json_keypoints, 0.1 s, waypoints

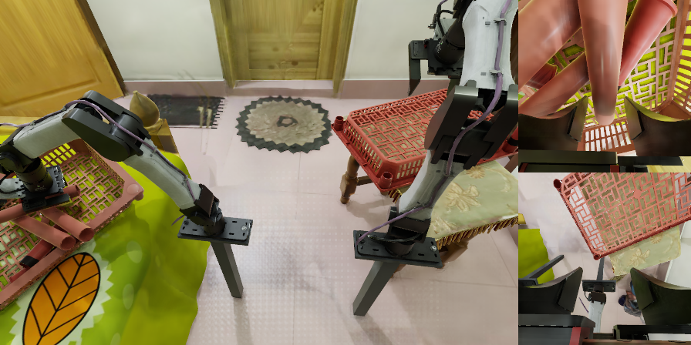R 283 -292 315, 47 1 -88, 1 -100 -1, 87. L 5 701 104, 11 39 -91, 75 57 34, 64. Camera -406 2 720, 66 16 -73, 16 -98 -7
{"right": {"points": [226.6, -293.4, 420.6, 282.3, -238.2, 315.2, 283.7, -345.2, 314.2]}, "left": {"points": [-8.6, 654.3, 213.9, 36.5, 725.3, 118.5, -26.4, 676.9, 90.0]}}

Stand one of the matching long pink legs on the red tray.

{"left": {"points": [-9.9, 654.4, 213.2, 34.6, 725.3, 117.5, -28.2, 676.9, 89.4]}}
